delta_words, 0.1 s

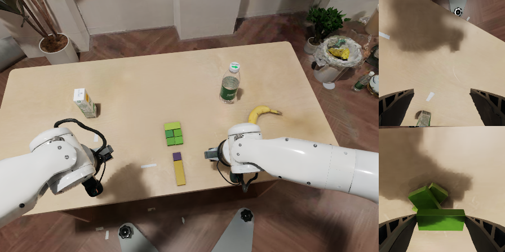R 117 720 295, -3 94 33, -99 1 -10, 55. L -269 640 224, -20 94 28, -82 0 -57, 70. Camera 772, 1 88 48, 100 -1 0

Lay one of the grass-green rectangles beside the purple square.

R left 29 up 7 away 7 ccw 1 close 10 L tipaway 0
